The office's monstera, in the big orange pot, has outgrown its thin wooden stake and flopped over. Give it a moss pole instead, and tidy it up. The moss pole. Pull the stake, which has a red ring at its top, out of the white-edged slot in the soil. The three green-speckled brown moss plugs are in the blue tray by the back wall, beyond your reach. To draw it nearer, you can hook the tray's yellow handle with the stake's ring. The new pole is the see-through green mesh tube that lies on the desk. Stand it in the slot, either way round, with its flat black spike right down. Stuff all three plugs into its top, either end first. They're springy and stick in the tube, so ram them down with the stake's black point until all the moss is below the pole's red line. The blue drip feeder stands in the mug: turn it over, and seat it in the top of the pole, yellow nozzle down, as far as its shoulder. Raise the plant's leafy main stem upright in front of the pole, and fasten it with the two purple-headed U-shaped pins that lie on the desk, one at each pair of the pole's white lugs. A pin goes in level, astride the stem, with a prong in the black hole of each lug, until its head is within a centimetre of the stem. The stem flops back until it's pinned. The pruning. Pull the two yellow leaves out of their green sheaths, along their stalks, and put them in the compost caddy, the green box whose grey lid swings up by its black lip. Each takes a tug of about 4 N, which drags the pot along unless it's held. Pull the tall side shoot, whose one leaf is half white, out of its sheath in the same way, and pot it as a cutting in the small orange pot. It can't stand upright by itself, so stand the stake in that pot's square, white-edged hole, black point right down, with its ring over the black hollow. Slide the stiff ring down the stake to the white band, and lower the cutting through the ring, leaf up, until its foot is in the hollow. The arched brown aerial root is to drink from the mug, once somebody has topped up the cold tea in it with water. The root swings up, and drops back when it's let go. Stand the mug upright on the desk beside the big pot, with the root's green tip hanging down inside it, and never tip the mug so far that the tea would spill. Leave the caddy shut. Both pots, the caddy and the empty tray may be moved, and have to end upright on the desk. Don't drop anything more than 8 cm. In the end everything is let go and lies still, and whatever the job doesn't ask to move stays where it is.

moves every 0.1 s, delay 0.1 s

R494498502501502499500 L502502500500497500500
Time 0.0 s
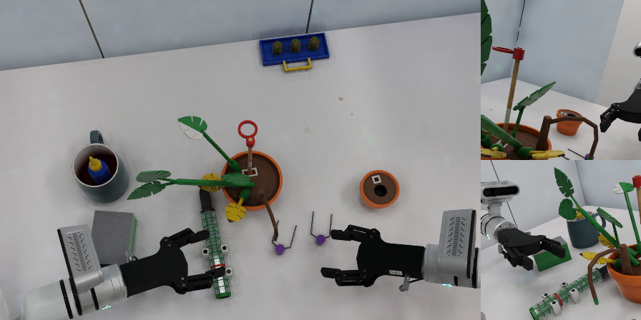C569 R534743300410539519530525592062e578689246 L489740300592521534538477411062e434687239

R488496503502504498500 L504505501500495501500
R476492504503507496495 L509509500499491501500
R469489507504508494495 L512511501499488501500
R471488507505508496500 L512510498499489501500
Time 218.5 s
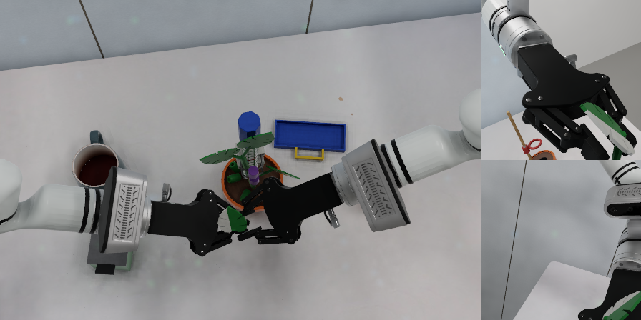C569 R497704300412541475463475589021e599651280 L502715304591541501487533406006e409651263

R495502498
R495502498
R497501498499500500479
R499500499499500500479
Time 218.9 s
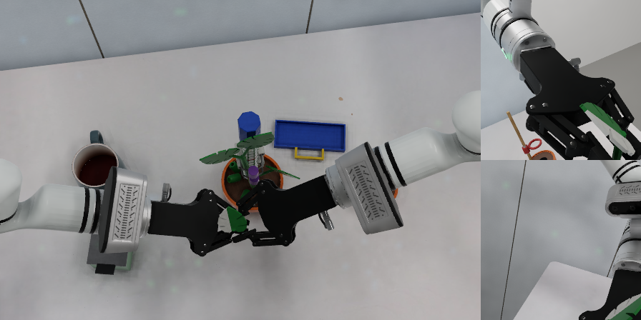C569 R496705299412541475463475590010e598652280 L502715304591541501487533406006e409651263

R499500499500499500489
R499500499500499500495
R499500499500500500495
R500499499500500500495
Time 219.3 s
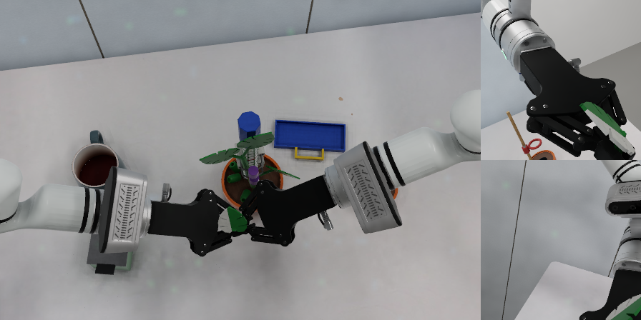C569 R496705299412541475463476589005e598652281 L502715304591541501487533406006e409651263

hold
hold
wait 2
L500499501500500500514
L500500501500500500513
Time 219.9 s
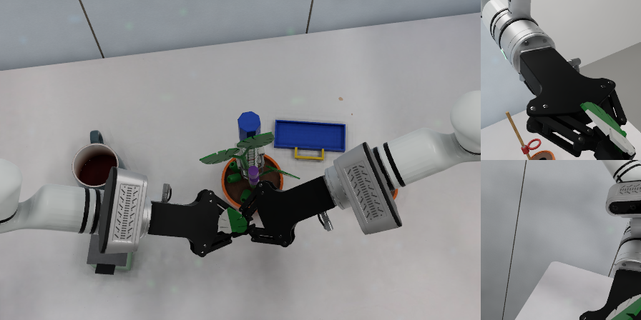C569 R496705299412541474463476589005e598652281 L502715303591541501487532406007e409651263

L500500500501500500510
R500502502
R500502502
hold
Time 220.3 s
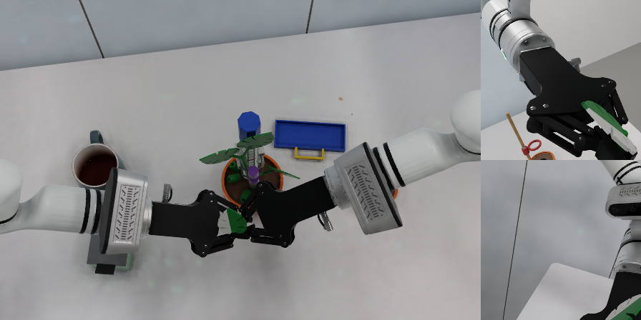C569 R496704299412541474463476589005e598652281 L502715303591541501487533407017e409651263

hold
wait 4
L494498500
L489495500
R500500501500503500495 L478492502499498500506
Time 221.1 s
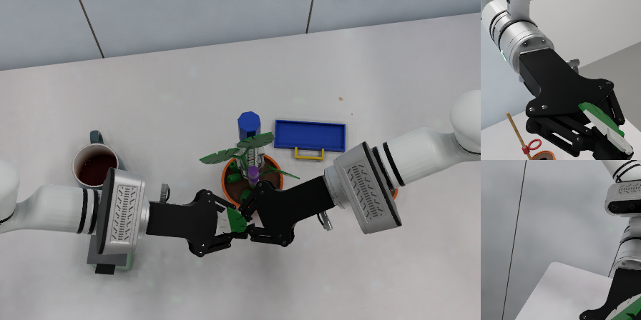C569 R495705299412541474463476589006e599652280 L500714303591541501486533407017e407650262

R501500502500505499495 L470490503499496500506
R504502505499511498495 L468495506498491501505
R504503508499517497495 L471500508497487501500
R508504509499519497495 L473505510496483500500
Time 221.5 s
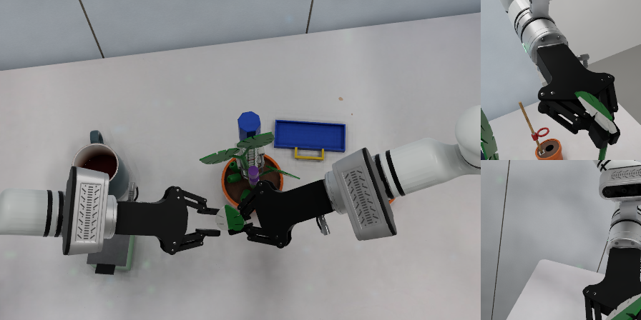C569 R495705301410542487475477594006e604650276 L489712305591541510496531405023e401647256

R510503511500520497495 L475508511495481500500
R512504513500521497495 L475510511495480500500
R513503512500520498495 L475509511496480500500e484504468
R515503514500520498495 L475510510495480501500
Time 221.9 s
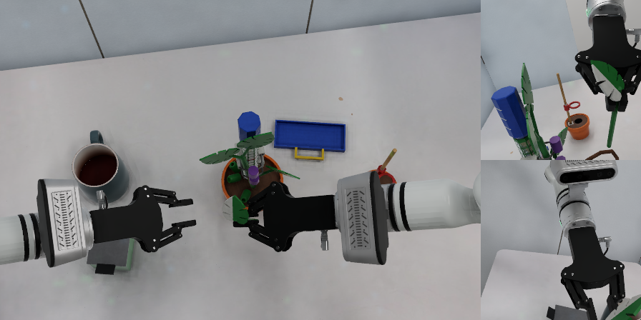C569 R498706305412545512502478598006e613647269 L480715310585542532523525406023e394647245

R515502513500520499495 L476512509495481501500
R516501514501520500495 L476510511495480500500
R518502514501521500495 L476510510495480500500
R519502514501521501495 L476510509495480500500
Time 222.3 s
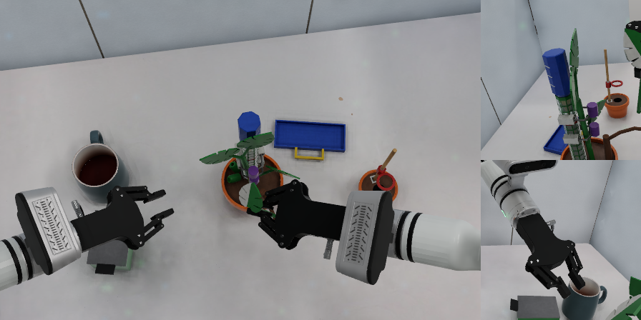C569 R504707310419546536529478593005e617645265 L470719314573545551548520414023e391648235

R520501514501520502495 L476510509495481500500
R522504513500520503495e502516488 L476510509495481500500
R522505511500520503495e501523483 L477510509496480500500
R522503511502519504495 L479510508495480500500
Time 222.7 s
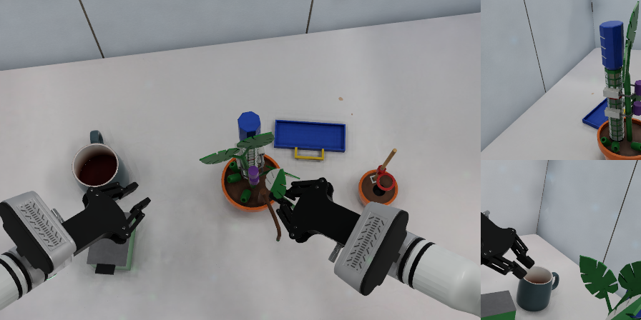C569 R513708316431542559554476580005e618650260 L460722319556549567569517430023e390652226

R523503509501520506495 L480511508495481499500
R525503509502520507495 L479509510496481499500
R524502508502519508495 L479511508495480499500
R528504509502519508495 L481511507495481499500
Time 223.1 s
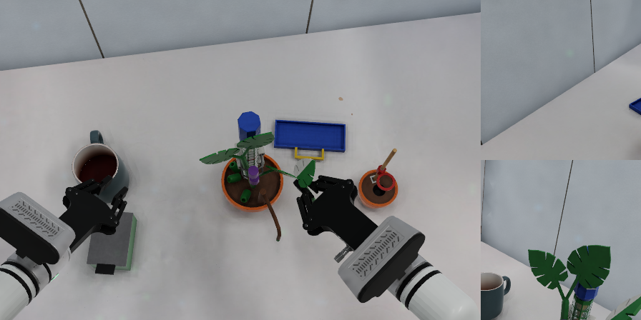C569 R522709320446535577576480562005e616663246 L450726323536553577586513451023e393659220

R529503509503518509495e487528451 L481510508495481499500e511519498
R531504509503518509495e485525450 L480510509495481500500e513519502
R533506507503518509495 L481508510496482501500
R535505508503517508495 L484508509496482499500
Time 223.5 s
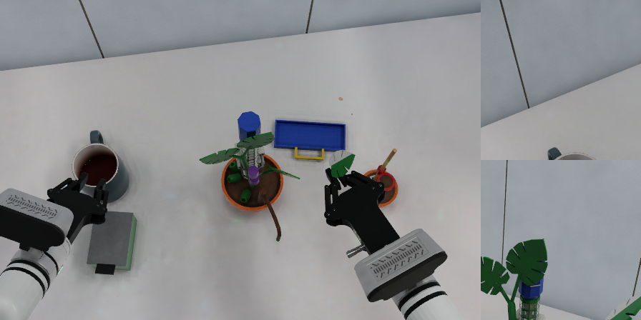C569 R534710325464525590591488540006e612672230 L440730327513559580596511476023e398667219

R536505508504516506495 L486508508497484499500
R527504506503511504495 L491505506498489499500
R522504505502509503495 L493505505498491499500
R523502506502508503495e492505489 L493504505498492500500
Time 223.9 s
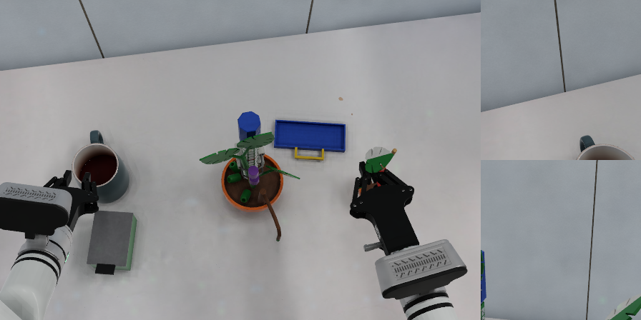C569 R546711328479519596597494523006e607676223 L434732329499562579599510494023e404673221

R521503505502507503495e493504489 L495504505498493500500
R517504502501506502495 L496502504499494499500
R513503502501505502495 L497502503499495499500
R510501502501504502495 L498502502499497500500
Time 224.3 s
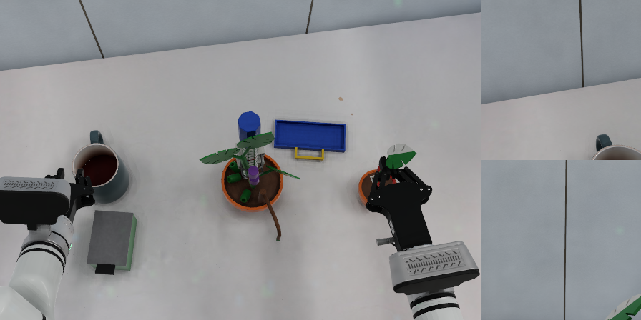C569 R553712329486516598599497514005e605677220 L432733331492564577599510502023e407676224

R508501502 L499501502500498500500
R508501501500502500495 L499501502500498500500
R508501501500502500495 L499501501500498500500
R507501501500503501495 L499501502500498499500
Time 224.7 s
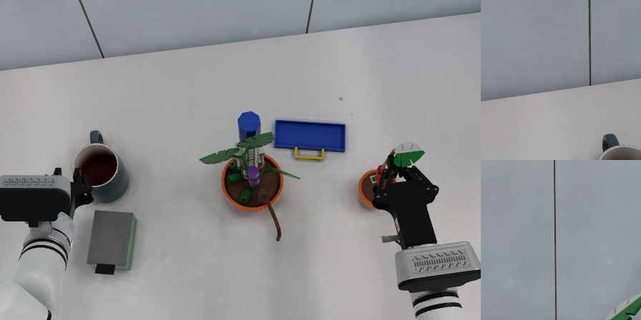C569 R556712330489515598599497512005e604678220 L431734331489564576599511505023e408677225

R507502501 L499501502499498499500
R506502501501502501495
R507501501 L501501501500498500500
R503500501
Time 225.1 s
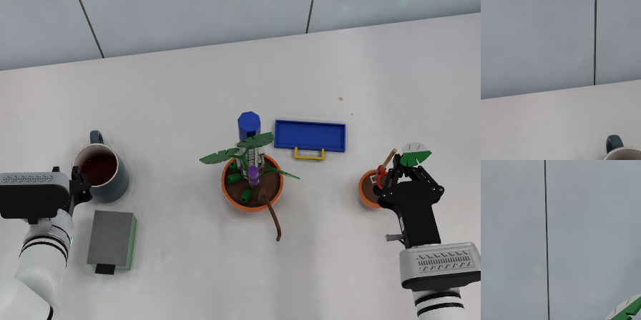C569 R558713330491514599600499509005e604678220 L430734332487564576599511508023e409677226

hold
hold
hold
R501502500 L500505503
R501503500499501500495 L500511506
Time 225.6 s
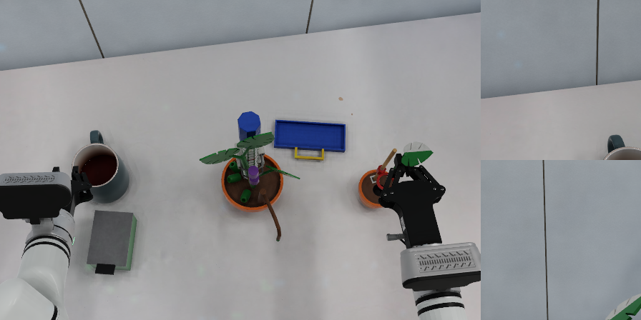C569 R558713331491514599600498509005e604678220 L430735332487564575599510509023e410678226

R499508499 L500518510
R498511499 L501523513
R499517500 L502522512
R499519501 L503518511
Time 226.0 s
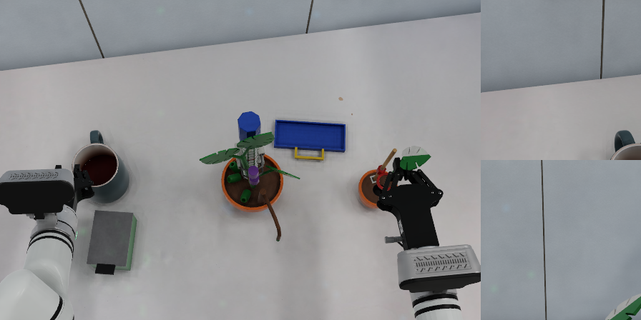C569 R558718330492515599600499508005e602679221 L429743336486564575599510509023e413680228

R498522500 L502512508
R498520501500500499495 L502506505
R498515501 L501503503
R498511501 L501501502500501500476
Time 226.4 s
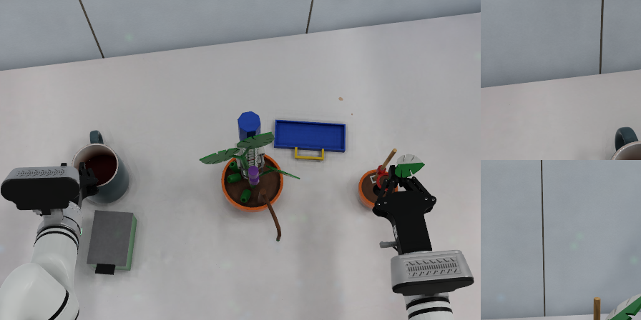C569 R559726331493515599600498508005e599682223 L429747338487564575599510509023e414681230

R498510500 L501500501500501500476
R498509500 L500499500500501500487
R498507500 L500499500500500500493
R498506501 L501500500501500500493
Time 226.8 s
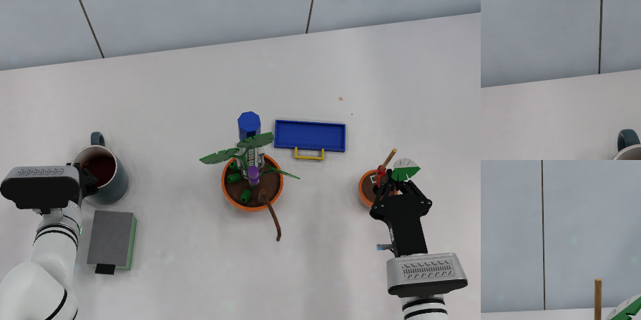C569 R558730331493515599600498508005e598683225 L429747338487564575599510508007e414681230

R498505501 L501500501501500500493
R498504500e496502497
R499504500e496502497
R500505499
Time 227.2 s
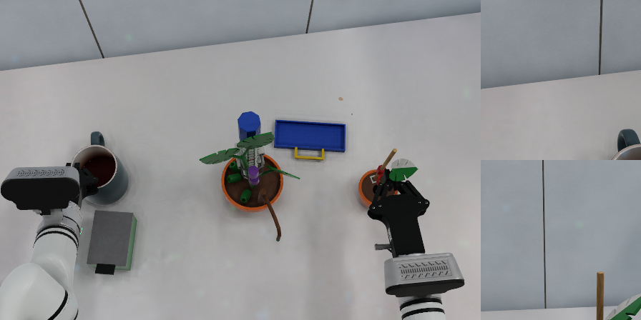C569 R558732331492515599600498508005e596684225 L429747338487564576599510508007e415681230

R500504499
R499503500
R499502500
hold
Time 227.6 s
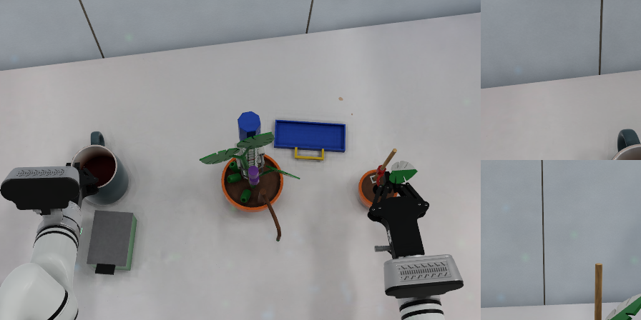C569 R558733331493515599600497508005e596684225 L429747339487564576599510508007e415681230

hold
hold
R499500500499500501519 L500498500
R499500500499500501519 L501496500
R500500500500500500515 L505491501500502500493
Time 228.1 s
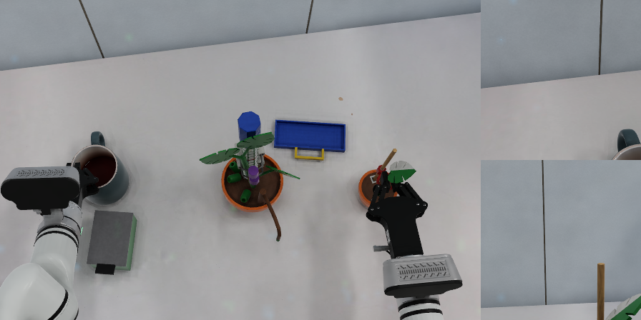C569 R557733331492515599600499508021e595684225 L429747338487564576599510509007e414681230

R502501499 L509487503500503501493
L520488504500506501493
L529490505501509500493
R500499496 L535493502501511500493
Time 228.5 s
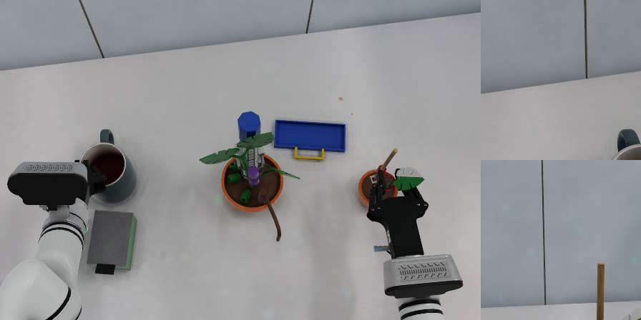C569 R558733331493515599600498508023e596684225 L437744339493565576600510501007e413680232

R500499491 L536493500501512500493
R501499493 L524496499500508500493
R499498485499499500505 L522495496501508500493
R497496476499498500505 L527497489501511501493
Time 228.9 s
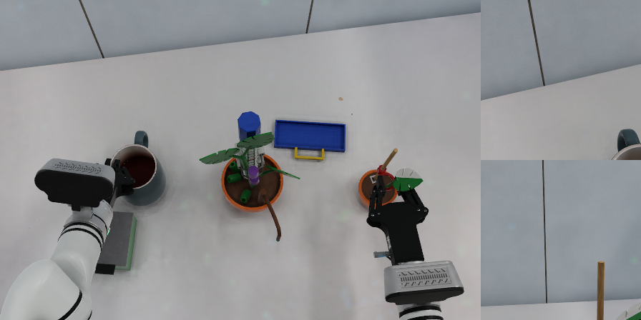C569 R557732327492516598600499509025e596683222 L448743338503565576599510488007e413679233

R499499481 L522497492501509500493
R490499485497497499500 L517497489501507500493
R476498483495493499500 L520499482500510501493
R480499485495494500500 L519499485500509500493
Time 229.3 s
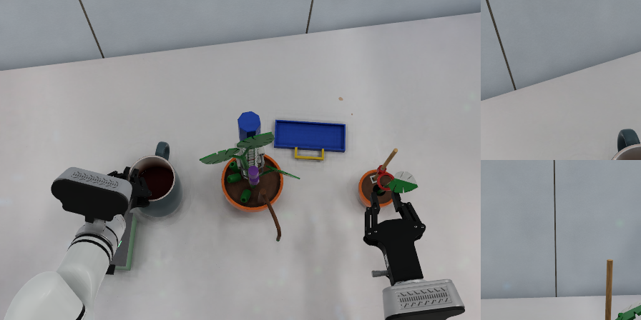C569 R551731319486520597599498515027e599681218 L459743332514565575596510474007e411678231

R480500490494493500505 L512497486501507500493
R471500490492490500505 L513498480501508501493
R470499491493490500500e502495490 L516499480500508500493
R471499492492490500500e500496488 L514498479500509500493
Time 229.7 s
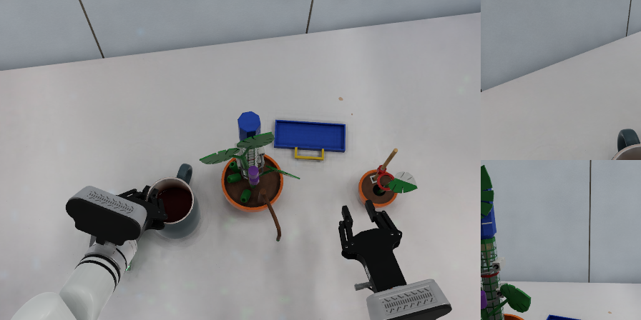C569 R541731315474528592596499527032e601679215 L464742325522565573593509464007e408677228

R467499492490489500500 L516498474501511501493
R474498494492492501500 L512499480501508500493
R479498495492491502506 L513499481501508500493
R476498496490488501506 L519498476500511501493
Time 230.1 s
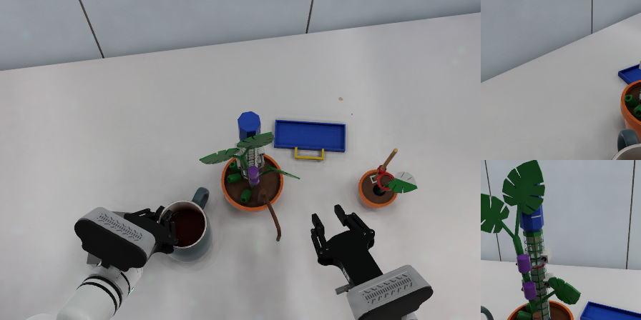C569 R530731312462539584591502540034e603677216 L470743316530564570588510453007e405675225

R482497499493492501500 L516498482500508500493
R486498500493491502500 L517498489501508500493
R486499499492487501500 L526501485501512500493
R491497501496490500500 L522499489501509500493
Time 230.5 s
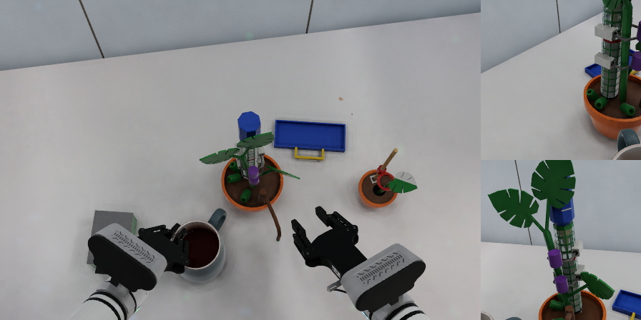C569 R523730311449548572584511553038e610673228 L479743308540565565580510440007e404673225

R494500499496490501506 L520499496501507500493
R494503496494488503506 L524501497500508500493
R498502500497490502500 L524499497500508499493
R499504497497488503500 L516498500501505500493
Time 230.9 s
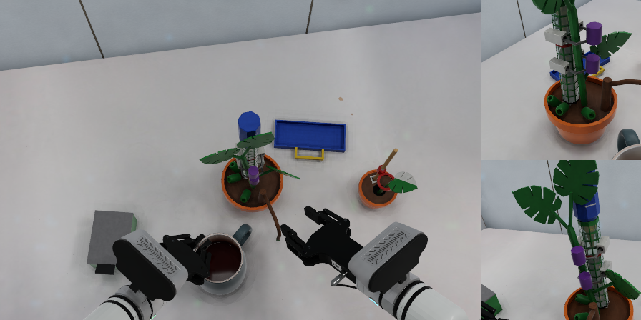C569 R520730311438550561575516563043e616667238 L487744306546565560574510433007e405673229

R497507493496485505500 L513500500501504500493
R499510492497484505500 L510500500500503500493
R497510490498485506500 L505498500
R497508492499490505500 L501498500
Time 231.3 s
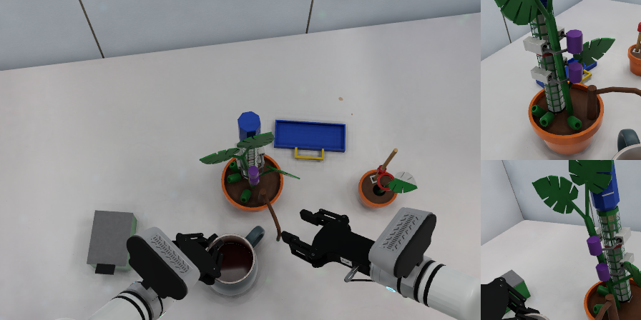C569 R520733308423547544559524577043e616666239 L490744306548565559571510431007e406673232

R495505493499493505500
R495504494499493504500
R496504496499494504500 L501498500
R496502497500495504500
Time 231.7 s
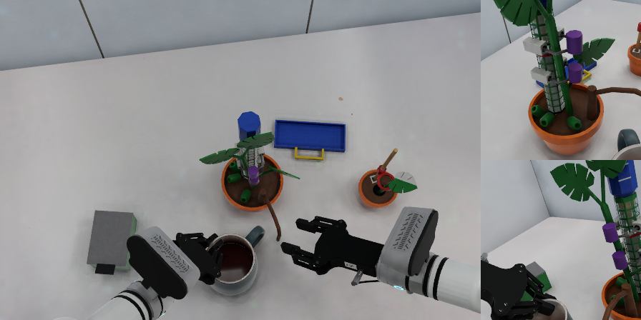C569 R518735305417543535549528582043e613670239 L490744306548565559571510431007e406673233

R496503497500495503500
R495503497500495503500
R495502498500495503500
R496501498500497502500
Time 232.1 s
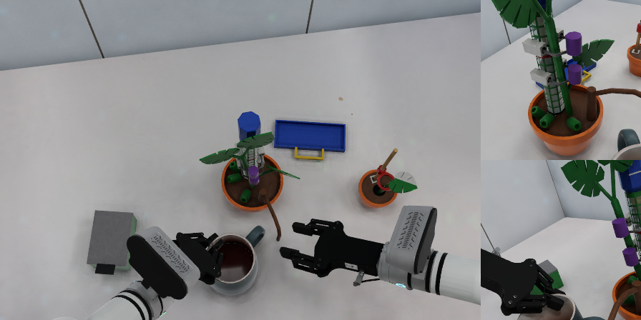C569 R517737304413539529542530586043e611672241 L490744306548565559571510430007e406673233

R498499501
hold
hold
hold
